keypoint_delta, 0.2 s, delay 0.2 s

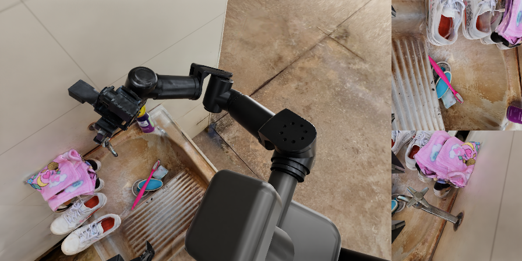R -303 618 235, -51 86 -6, 38 29 88, 61. L -227 808 -130, -27 74 61, 91 -1 41, 107. Camera 918, 0 93 37, 100 0 0

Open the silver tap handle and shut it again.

done
